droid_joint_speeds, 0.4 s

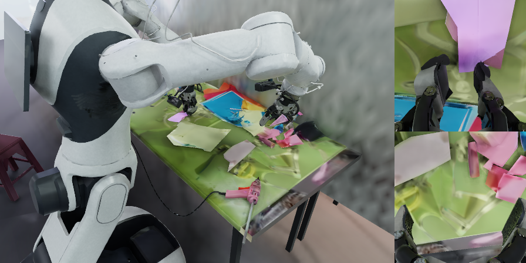R joints 30 -46 -49 -71 -11 -53 26, 509 -289 143, 8 36 -93, 98 -22 0, 119. L joints -18 -75 53 -77 109 -31 31, 453 163 21, 0 0 -100, -11 99 0, 29. Camera -239 -754 636, 53 65 -54, 77 -63 -1

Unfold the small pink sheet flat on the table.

[0.00, 0.00, 0.00, 0.00, 0.00, 0.00, 0.00, 0.00, 0.01, -0.01, 0.01, 0.01, 0.01, 0.02, 0.01, 1.00]
